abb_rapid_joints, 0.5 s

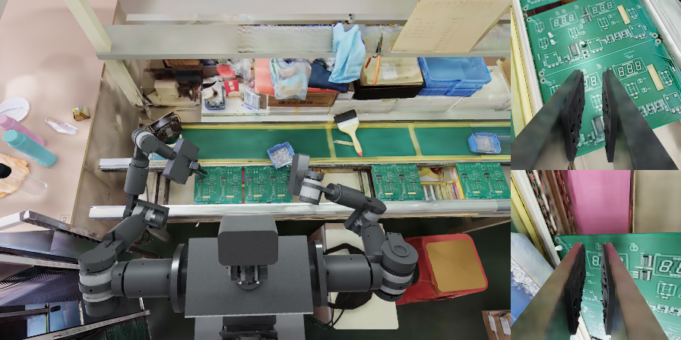R joints 143 -80 24 104 36 -100 -7, 411 -183 142, 36 12 -92, -93 17 -34, 10. L joints -124 -94 107 -90 -49 114 69, 406 181 176, -16 -59 -79, -94 33 -5, 11. Camera -28 -3 1302, 37 -3 -93, -2 -100 2
T_ROB_R: MoveAbsJ [143.3,-80.4,23.5,103.5,36.4,-99.5,-7.1], vmax, fine, tool0;
T_ROB_R: g_MoveTo 9.8;
T_ROB_L: MoveAbsJ [-124.1,-94.3,106.9,-90.5,-48.8,113.8,68.7], vmax, fine, tool0;
T_ROB_L: g_MoveTo 11.1;

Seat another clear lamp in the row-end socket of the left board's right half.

T_ROB_R: MoveAbsJ [140.8,-67.2,2.1,118.4,10.5,-86.6,-43.0], vmax, fine, tool0;
T_ROB_R: g_MoveTo 9.7;
T_ROB_L: g_MoveTo 10.2;
